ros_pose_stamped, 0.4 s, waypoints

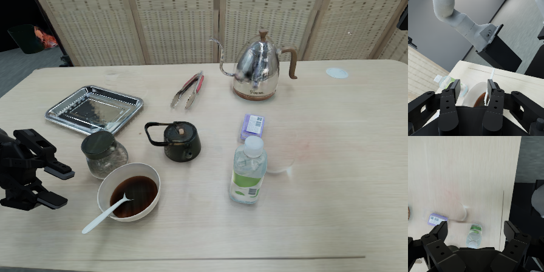R 331 -250 316, 1 -1 -100, -100 -3 -1, 85. L 274 232 119, -34 -92 -19, -56 36 -75, 43. Camera 117 -11 403, 68 2 -73, 1 -100 -2
right_pose: {position: {x: 0.3307, y: -0.2503, z: 0.3155}, orientation: {x: 0.716, y: -0.698, z: 0.008, w: 0.001}}
right_gripper: {position: 0.0850}
left_pose: {position: {x: 0.2742, y: 0.2318, z: 0.1189}, orientation: {x: 0.133, y: -0.758, z: 0.551, w: 0.322}}
left_gripper: {position: 0.0430}

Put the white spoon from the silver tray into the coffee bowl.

left_pose: {position: {x: 0.2761, y: 0.2418, z: 0.1489}, orientation: {x: 0.132, y: -0.759, z: 0.542, w: 0.335}}
left_gripper: {position: 0.0425}
